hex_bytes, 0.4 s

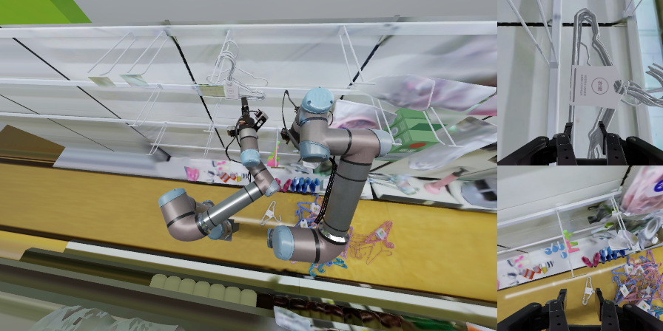R 177 594 355, 2 99 17, 92 5 -38, 41. L -50 504 534, -9 -2 100, 1 -100 -2, 36. Camera 1898, -6 92 38, 100 6 0

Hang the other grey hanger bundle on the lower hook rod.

8008008008008008008938018117F08067F4826947
